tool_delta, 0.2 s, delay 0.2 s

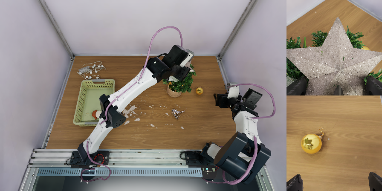R 435 713 421, -8 59 81, 100 1 9, 64. L 195 577 497, 55 62 56, 71 1 -71, 58. Camera 849, 0 86 51, 100 0 0

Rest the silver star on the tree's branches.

R500500500500500500501 L505499493500502500494
